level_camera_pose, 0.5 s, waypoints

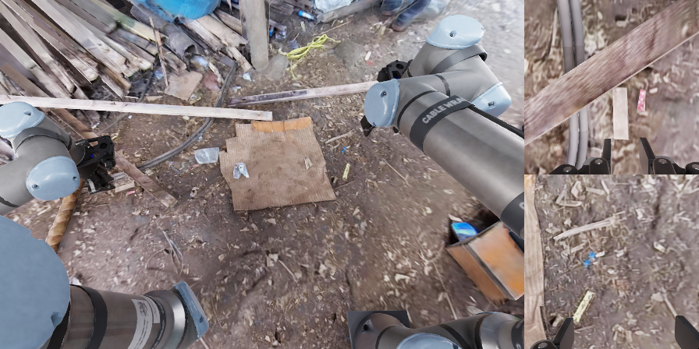R 348 594 411, 0 100 0, 99 0 13, 88. L -460 682 285, 0 100 0, 36 0 -93, 28. Camera 748, 0 91 42, 100 0 0
R587649353500600500599500513088 L385670321500600500536500407028

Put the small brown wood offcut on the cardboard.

R587649353500600500599500513087 L385682322501600492539492408027
